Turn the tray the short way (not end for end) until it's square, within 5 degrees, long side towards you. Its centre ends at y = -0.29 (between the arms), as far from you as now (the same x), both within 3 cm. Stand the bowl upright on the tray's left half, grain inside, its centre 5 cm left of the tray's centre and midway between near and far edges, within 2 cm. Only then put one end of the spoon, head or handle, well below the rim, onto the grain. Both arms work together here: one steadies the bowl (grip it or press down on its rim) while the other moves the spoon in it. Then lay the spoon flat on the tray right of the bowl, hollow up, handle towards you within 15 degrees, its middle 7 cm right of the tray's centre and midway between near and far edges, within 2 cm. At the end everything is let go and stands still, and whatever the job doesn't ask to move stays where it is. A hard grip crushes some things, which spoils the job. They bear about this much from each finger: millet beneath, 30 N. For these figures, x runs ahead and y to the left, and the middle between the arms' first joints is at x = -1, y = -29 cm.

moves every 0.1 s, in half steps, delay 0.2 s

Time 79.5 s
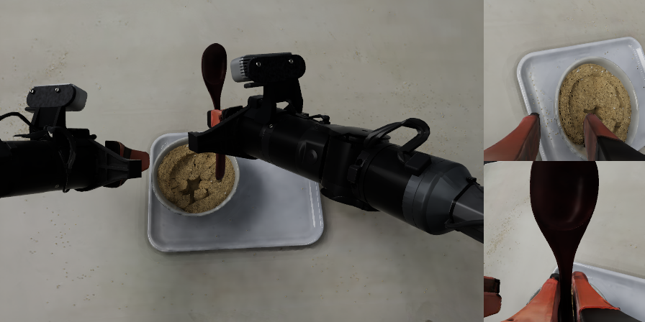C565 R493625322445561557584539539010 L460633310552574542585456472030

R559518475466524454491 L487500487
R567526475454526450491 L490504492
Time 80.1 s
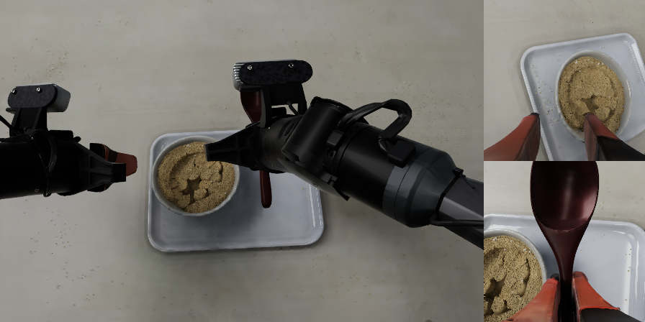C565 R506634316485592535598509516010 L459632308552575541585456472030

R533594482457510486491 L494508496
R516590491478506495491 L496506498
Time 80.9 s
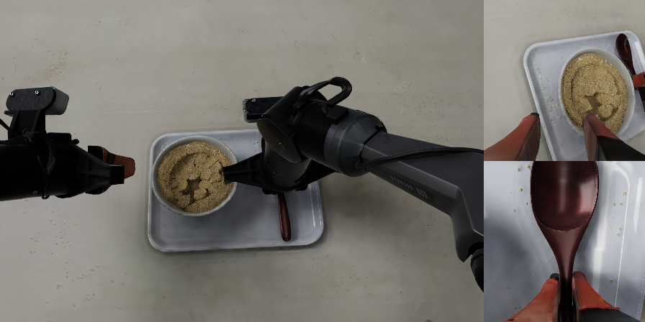C565 R512657312498600507599501510010 L458632307551575541586456472030

R504490502500506500511
R504474502
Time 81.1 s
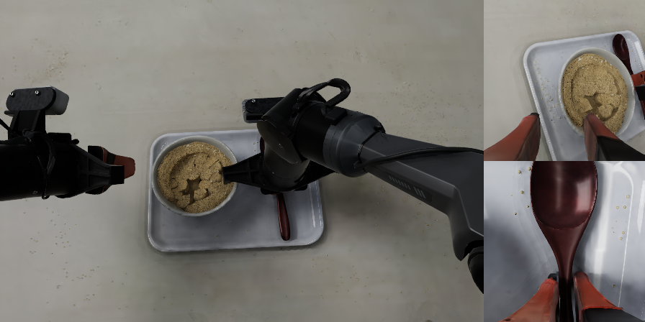C565 R512658312498600507599501510022 L458632307551575541586456472030

R504442502
R502410504
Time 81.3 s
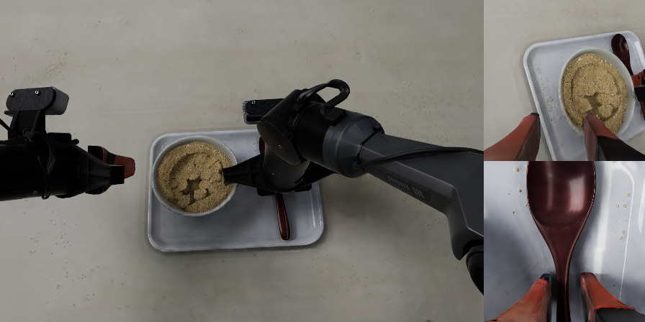C565 R512658312498600507599501510023 L458632307551575541586456472030

R502408506502504504500
R502422504502504504500
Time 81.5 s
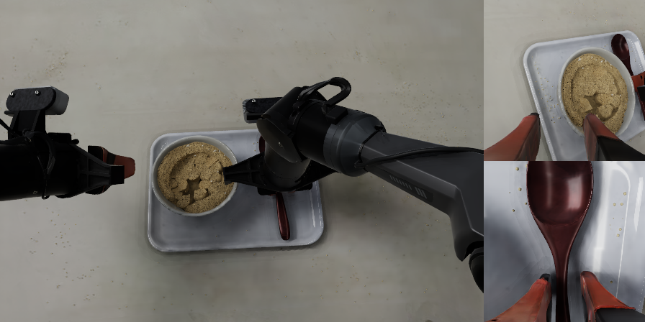C565 R512654312499600507599500510023 L458632307551575541586456472030

R504450502
R504468502
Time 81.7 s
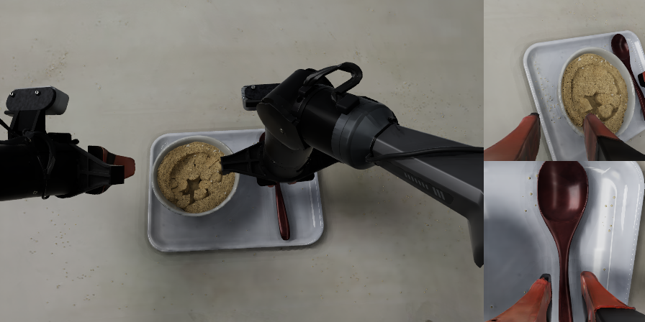C565 R512648313498600508599501511023 L458632307551575541586456472030

R504478502
R502480504502506502500
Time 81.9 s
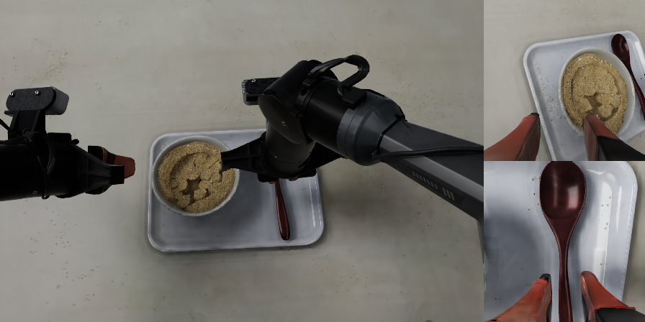C565 R512646312498600507599501511023 L458632307551575541586456472030

R502480504502506502500
R502480504502506502500
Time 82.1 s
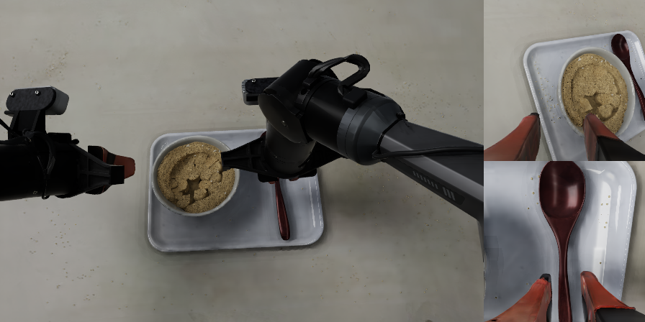C565 R512646312498600507599501511023 L458632307551575541586456472030

R502482504
R502490502
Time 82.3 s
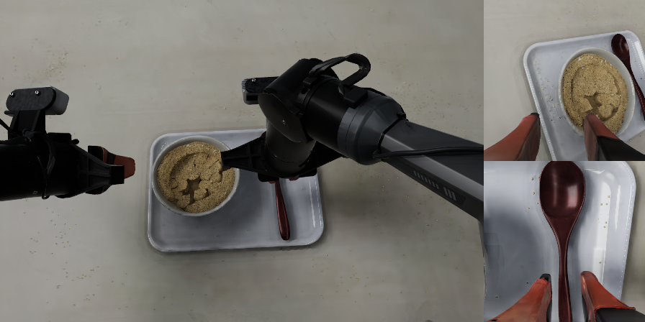C565 R512645312498600507599501510023 L458632307551575541586456472030

R502496500
hold
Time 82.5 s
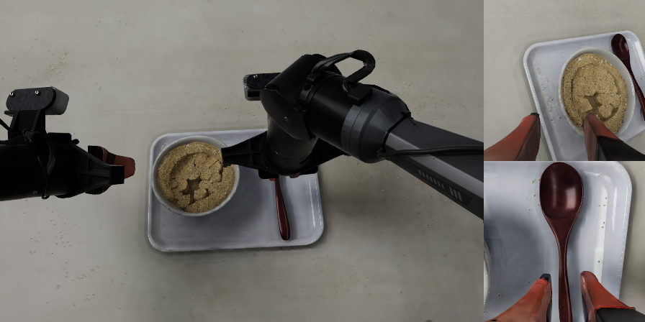C565 R512644313498600508600501509023 L458632307551575541586456472030

hold
hold
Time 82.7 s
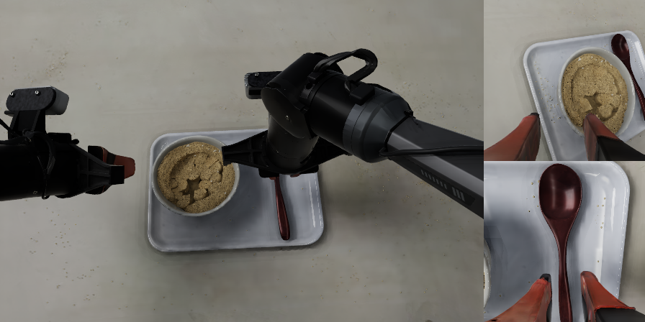C565 R512644313498600508600502509023 L458632307551575541586456472030

hold
hold
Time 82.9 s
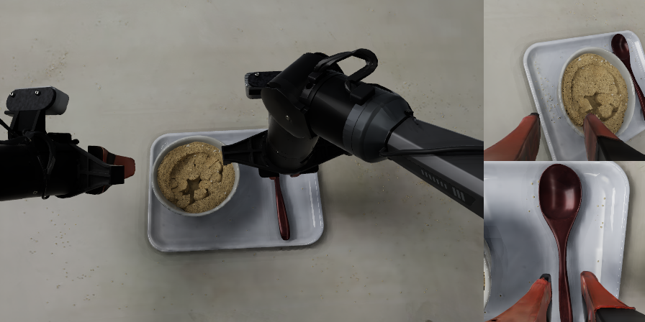C565 R512644313498600508600502508023 L458632307551575541586456472030

hold
hold
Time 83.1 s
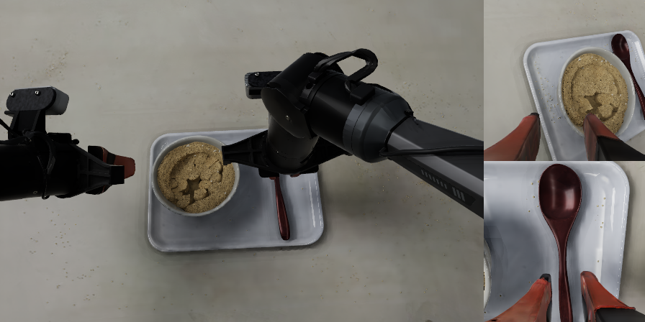C565 R512644313498600508600502508023 L458633307551575541586456473030

hold
hold
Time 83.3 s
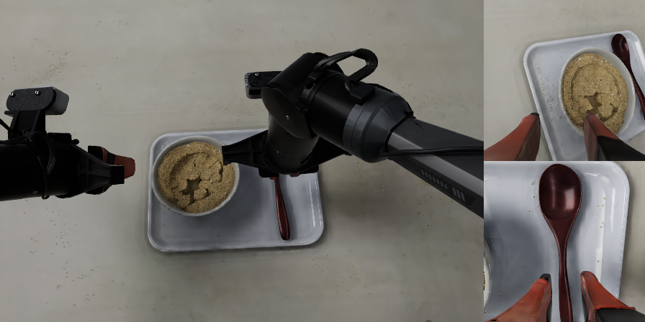C565 R512644313498600508600502508023 L458632307551575541586456473030

hold
hold
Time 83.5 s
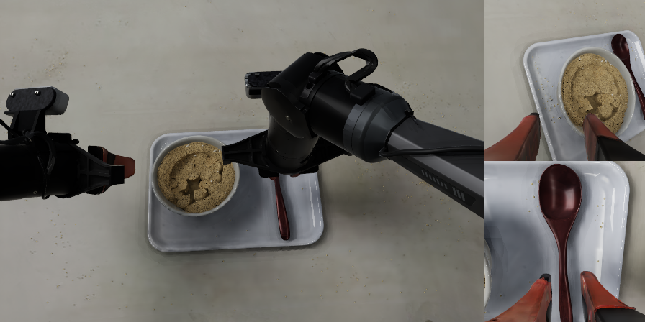C565 R512644313498600508600502508023 L458633307551575541586456473030

hold
hold
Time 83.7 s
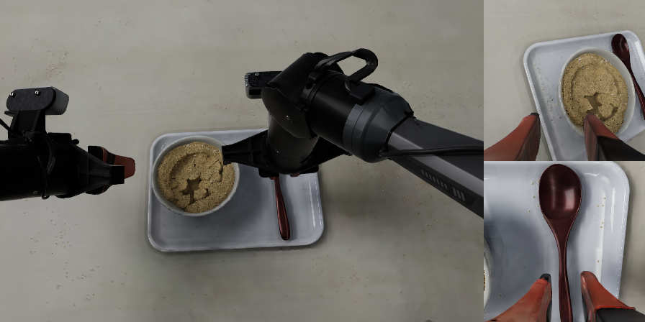C565 R512644313498600508600502508023 L458633307551575541586456473030

done
